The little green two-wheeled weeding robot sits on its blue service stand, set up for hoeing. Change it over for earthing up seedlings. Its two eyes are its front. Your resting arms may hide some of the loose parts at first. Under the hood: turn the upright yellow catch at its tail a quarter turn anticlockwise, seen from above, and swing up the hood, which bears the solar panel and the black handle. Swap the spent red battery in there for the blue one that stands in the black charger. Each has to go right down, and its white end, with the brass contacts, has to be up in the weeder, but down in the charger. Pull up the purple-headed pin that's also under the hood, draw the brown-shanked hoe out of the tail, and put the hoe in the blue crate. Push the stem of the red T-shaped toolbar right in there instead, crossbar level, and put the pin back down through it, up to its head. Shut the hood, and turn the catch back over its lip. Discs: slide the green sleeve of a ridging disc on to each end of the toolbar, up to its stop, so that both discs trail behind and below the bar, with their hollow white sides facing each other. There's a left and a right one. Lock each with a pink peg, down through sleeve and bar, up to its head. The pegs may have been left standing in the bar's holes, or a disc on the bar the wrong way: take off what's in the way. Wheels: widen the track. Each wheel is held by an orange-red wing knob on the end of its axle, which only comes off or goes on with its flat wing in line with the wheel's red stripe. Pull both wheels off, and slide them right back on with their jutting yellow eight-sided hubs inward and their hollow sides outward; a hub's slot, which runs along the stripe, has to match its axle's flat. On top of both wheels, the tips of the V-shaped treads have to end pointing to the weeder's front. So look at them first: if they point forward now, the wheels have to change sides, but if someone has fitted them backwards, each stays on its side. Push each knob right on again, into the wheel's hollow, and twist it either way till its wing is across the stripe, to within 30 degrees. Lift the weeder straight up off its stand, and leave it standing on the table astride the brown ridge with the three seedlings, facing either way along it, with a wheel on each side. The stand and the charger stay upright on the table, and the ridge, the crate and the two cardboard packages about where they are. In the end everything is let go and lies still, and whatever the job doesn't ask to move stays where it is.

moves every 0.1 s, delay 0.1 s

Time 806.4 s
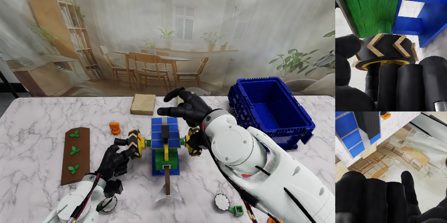C548 R502609345403517516479467408057e596607249 L473647342585460535494558581023e424621219

R525512481503509496500
R522513483502508496500
R521512483502507496500 L488502498
R526513482502509494500 L477505495
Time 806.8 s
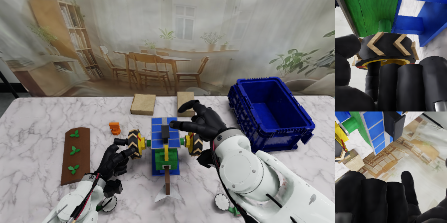C548 R512613339406522528467472410057e601607239 L472647341585460535494558582023e423621218

R520512484501507495500 L477506495
R519512485501507495500 L477508494
R525514484501509493500 L473507493
R518513486500506494500 L478507495
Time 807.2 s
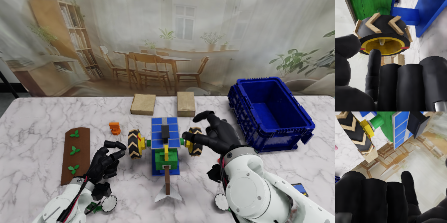C548 R522618333413529540453478414057e604605231 L462649339584459535494557582023e419620217

R518513487500506494500 L486506505501502506500
R524514486501508492500 L492505514502505511500
R517512488500506494500 L494501513502503508500
R517513488499506493500e499499484 L496502516503504510500
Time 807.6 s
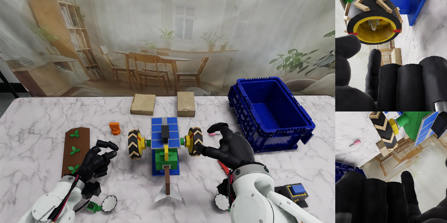C548 R530623328420537547444483419057e606603224 L457650343589468531491555583023e416619221

R523515487499508491500 L498506520503506514500
R515512490499506495500 L497500517503504509500
R516512490499505493500 L498500516502504510505
R523515488499508490500 L499505517502506515505
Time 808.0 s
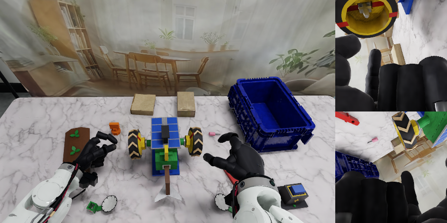C548 R537628324429546554435489425057e606603218 L456653349595482525487551585025e413617229

R526520485498509488500 L497502521504506517500
R525521485498509488500 L497502520504506518500
R525522485498508488500e475512461 L498503517503506518500
R527524484496509489500e468512457 L498502517503506517500
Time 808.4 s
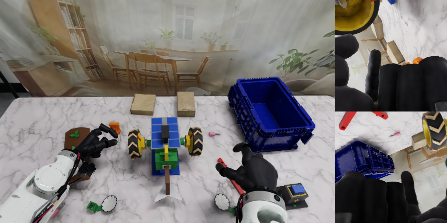C548 R548634319446557561426502433057e602604210 L454654356598507516482542589026e410615237

R528524484496510489500 L499502515502506517500
R527522485497510489500 L498502515502506517500
R526522486496508489500 L498502515503506518500
R524521486495507489500 L498503514503506518500
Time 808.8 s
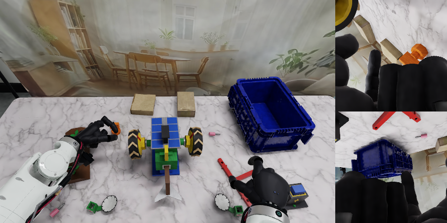C548 R559642314464568564419512442057e592607197 L453655362594532509480534592026e408612244

R523519487495505490500 L500502513503506517500
R522518487495505491500 L499502513502506517500
R521516488495503490500e487499487 L499503513502505518500
R518516488494502491500 L499502513503505518500
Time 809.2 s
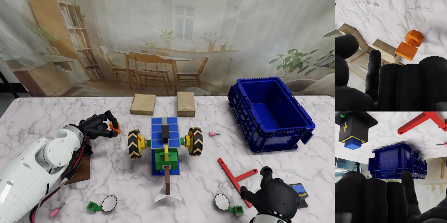C548 R567649309479576562418521446057e587607192 L452656368584555504479525594026e407609251

R518515488493502491500 L500502512502506518500
R517513489493500491500e497497493 L499502512502506518500
R515512489493499493500 L499502512503505517500
R514512489492499493500 L499503512502505517500
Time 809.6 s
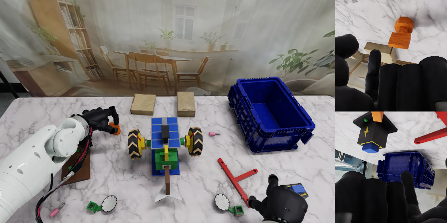C548 R574654305488583554421525444057e587605190 L451657373567575500481516597026e407605258

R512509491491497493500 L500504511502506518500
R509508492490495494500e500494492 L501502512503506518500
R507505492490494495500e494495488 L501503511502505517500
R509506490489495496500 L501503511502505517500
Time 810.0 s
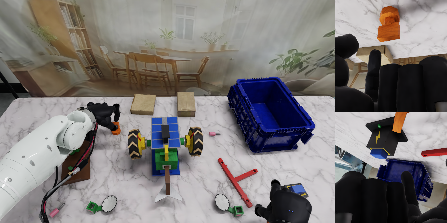C548 R578658301493591541427524436057e590602189 L450659377545589499485509599026e408602264

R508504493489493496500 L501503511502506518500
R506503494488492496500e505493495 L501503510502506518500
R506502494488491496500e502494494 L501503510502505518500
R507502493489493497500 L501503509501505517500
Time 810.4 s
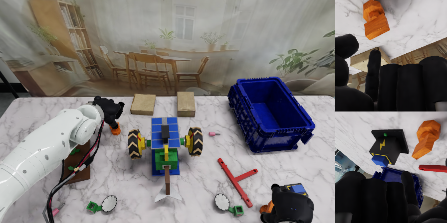C548 R581660299495597524436515425057e593599188 L449660381520598500491502600026e411600269

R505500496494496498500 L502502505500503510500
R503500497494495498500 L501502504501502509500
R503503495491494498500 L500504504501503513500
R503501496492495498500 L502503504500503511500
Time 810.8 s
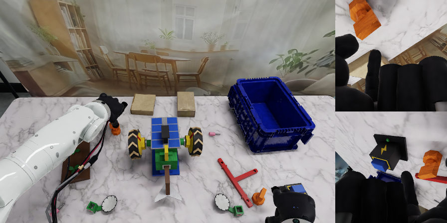C548 R583660297497599512443508419057e597596189 L449661384502600500496500600026e413598273

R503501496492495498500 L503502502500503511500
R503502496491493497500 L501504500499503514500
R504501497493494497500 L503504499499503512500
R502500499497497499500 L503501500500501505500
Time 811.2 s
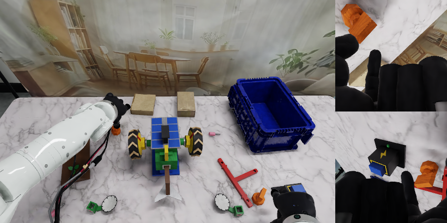C548 R584661295500600500449500414057e601594191 L450662384486599500500500600026e416597275

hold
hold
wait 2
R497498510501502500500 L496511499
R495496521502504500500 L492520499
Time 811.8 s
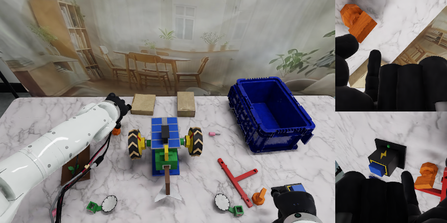C548 R584661296500600500449500414057e602595193 L450663384485599501500499600026e417597276

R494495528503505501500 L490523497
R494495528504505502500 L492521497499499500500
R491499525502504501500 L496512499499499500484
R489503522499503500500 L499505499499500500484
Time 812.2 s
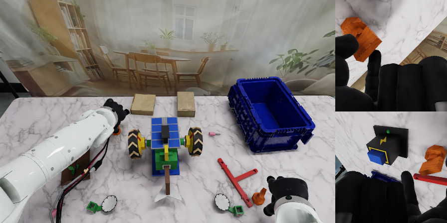C548 R582659306499600504443503418057e599603201 L446670384485599499499500600022e418598276

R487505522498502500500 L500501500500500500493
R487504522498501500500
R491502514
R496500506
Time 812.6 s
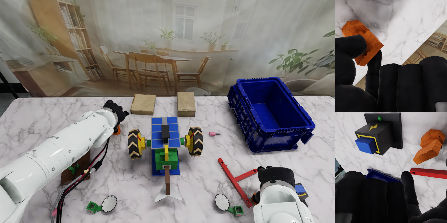C548 R577660313500600501442501419057e595609208 L446670384485599499499500600013e419598276

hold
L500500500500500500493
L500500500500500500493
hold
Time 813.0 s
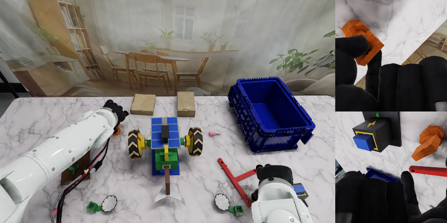C548 R577661314500600501442500419057e595610209 L446670384485599499499500600010e419598276

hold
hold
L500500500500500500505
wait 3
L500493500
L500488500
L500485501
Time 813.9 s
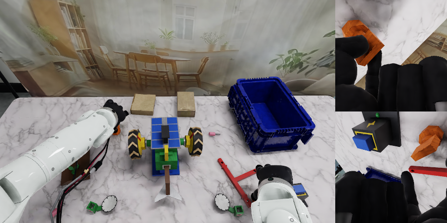C548 R577661314500600501442500419057e595610209 L447669383485599499499501600010e418598275

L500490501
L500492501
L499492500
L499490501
